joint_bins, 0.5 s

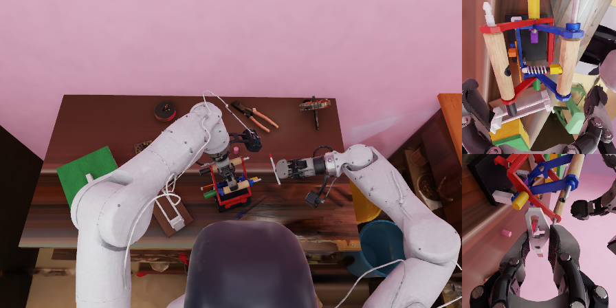R joints 16 -42 -35 -68 -97 21 -67, 479 -158 172, -2 94 -34, -7 34 94, 24. L joints 134 92 -124 -66 -57 -39 -58, 464 7 210, -9 -22 -97, -94 -31 16, 119. Camera 78 14 1111, 45 -2 -90, -1 -100 1

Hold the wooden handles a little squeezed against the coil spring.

108 118 144 140 150 142 113 0 132 122 118 128 136 133 123 255
